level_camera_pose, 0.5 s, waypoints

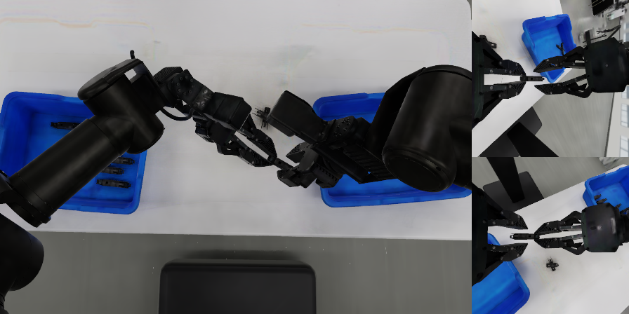R 104 713 86, -30 95 2, 50 14 85, 33. L 64 734 108, 69 61 -40, -51 0 -86, 13. Camera 851, 0 99 14, 100 0 0
R526678271470595502550514585033 L516684277569561460449500414013

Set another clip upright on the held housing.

R528673271471596501550514585034 L516683277568561460449501414000
